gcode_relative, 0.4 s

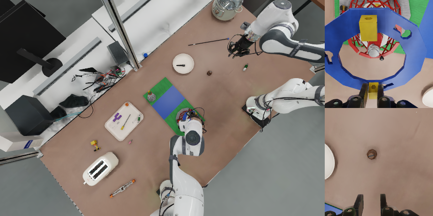R 439 -460 348, -1 15 -99, -91 -41 -5, 25. L 313 -22 250, 11 -46 -88, 98 20 1, 14. Camera 409 205 1181, 10 -9 -99, -68 -74 0

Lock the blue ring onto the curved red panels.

T1 G91 G1 X0.0 Y0.0 Z0.0 A0.0 B0.0 C0.0 S24.6
T2 G91 G1 X-0.9 Y1.3 Z-4.3 A-0.1 B0.2 C0.1 S0.0
